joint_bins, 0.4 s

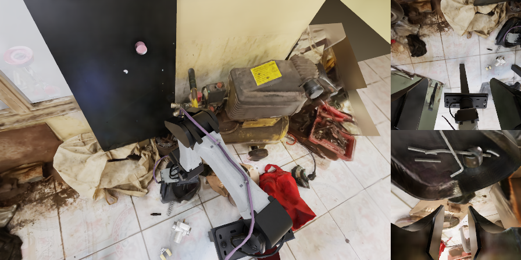R joints 20 179 67 30 9 -67, 274 -189 100, 19 -9 -98, 98 -5 19, 33. L joints 11 86 111 -87 5 9, 281 277 768, 47 1 -88, 2 -100 0, 87. Camera 54 -5 1014, 42 -25 -87, -26 -95 14

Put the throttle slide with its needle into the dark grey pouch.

111 141 99 188 136 191 95 128 128 128 128 128 128 255
